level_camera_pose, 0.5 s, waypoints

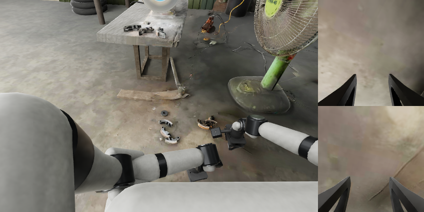R 348 684 404, 0 100 0, 4 0 100, 52. L 146 704 261, 0 100 0, 21 0 -98, 42. Base. Camera 775, 0 72 69, 100 0 0
R587671351500600500504500600052 L537676315500600500521500402042 B500500500

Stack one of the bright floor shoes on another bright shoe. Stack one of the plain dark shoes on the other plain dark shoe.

R587671351500600501504499600053 L537676315501600500521500402043 B525505493
